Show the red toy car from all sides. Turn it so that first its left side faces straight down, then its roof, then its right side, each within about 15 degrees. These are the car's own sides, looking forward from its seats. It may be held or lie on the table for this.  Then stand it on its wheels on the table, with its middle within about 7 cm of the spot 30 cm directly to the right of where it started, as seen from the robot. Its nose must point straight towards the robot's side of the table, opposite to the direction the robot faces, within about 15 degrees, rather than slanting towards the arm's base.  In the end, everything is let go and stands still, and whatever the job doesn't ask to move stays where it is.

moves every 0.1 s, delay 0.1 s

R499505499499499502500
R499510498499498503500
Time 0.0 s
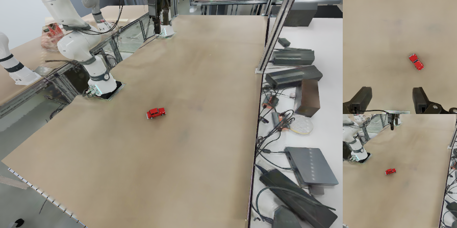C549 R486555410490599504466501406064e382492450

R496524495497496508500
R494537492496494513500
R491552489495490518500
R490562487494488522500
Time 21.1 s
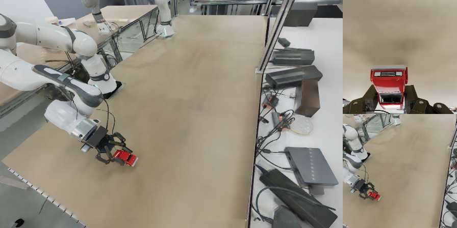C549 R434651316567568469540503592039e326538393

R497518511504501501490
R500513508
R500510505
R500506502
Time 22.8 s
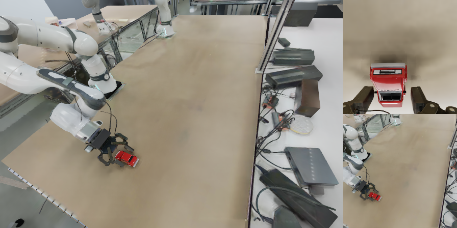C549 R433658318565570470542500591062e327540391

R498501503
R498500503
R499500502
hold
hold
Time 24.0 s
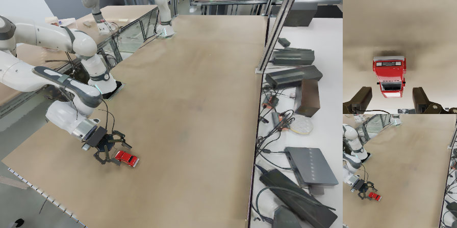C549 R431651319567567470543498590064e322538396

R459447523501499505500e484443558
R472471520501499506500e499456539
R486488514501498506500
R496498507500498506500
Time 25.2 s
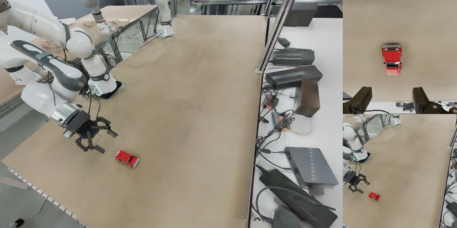C549 R420635325565571471541500591064e317523412

R501500498
R501500498
R502500499
R502500499
R502501499
R502501500
R502501500
R502501500
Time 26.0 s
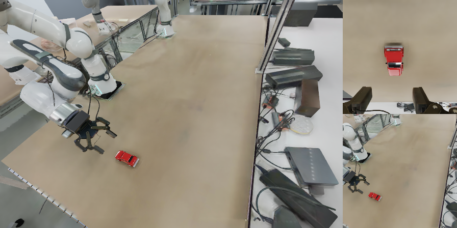C549 R419635325564571471541500591064e317522412

R503500500
R503500500
R503500500
R502500499
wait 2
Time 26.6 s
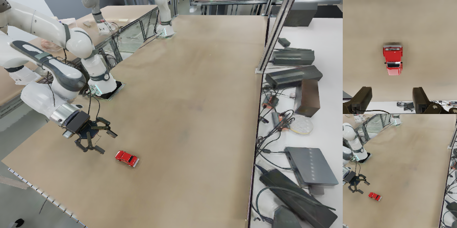C549 R420635325565570471542499591064e317523412

hold
hold
hold
hold
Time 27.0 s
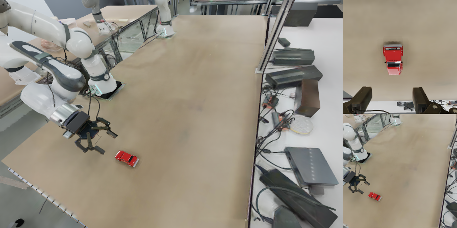C549 R420635325565570471542499591064e316523412

hold
hold
hold
hold
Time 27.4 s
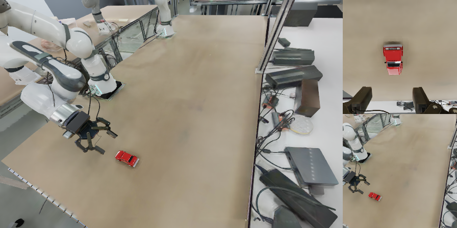C549 R420635325565570471541499591064e316523412

hold
hold
hold
hold
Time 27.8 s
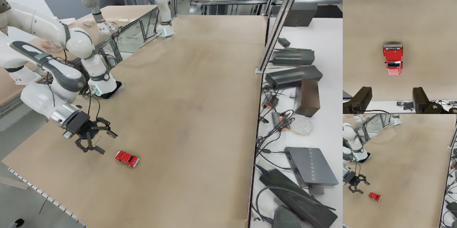C549 R420635325565570471541499591064e316523412

hold
hold
hold
hold
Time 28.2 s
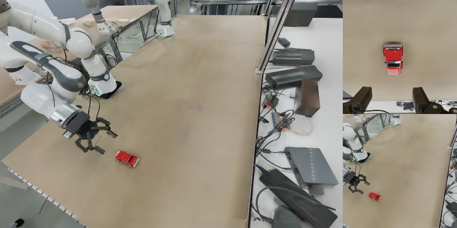C549 R420635325565570471541499591064e316523412

done
